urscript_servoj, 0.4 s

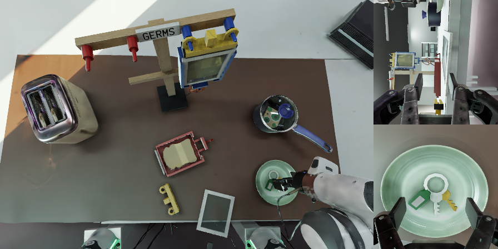R joints 15 -29 -20 -159 -12 129 -11, 347 -418 78, -5 1 -100, 31 -95 -2, 82. L joints -114 36 -6 -121 80 82 -70, 48 -114 28, 98 -22 1, 1 -2 -100, 45. Camera 470 4 763, 15 -2 -99, 0 -100 2
servoj([0.2698, -0.5061, -0.3447, -2.7736, -0.2080, 2.2492, -0.1880]) # right
rq_move(20) # right
servoj([-1.9965, 0.6306, -0.0983, -2.1144, 1.4000, 1.4292, -1.2220]) # left
rq_move(127) # left

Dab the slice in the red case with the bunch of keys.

rq_move(19) # right
servoj([-2.0128, 0.6832, -0.0999, -2.1030, 1.4065, 1.4434, -1.2412]) # left
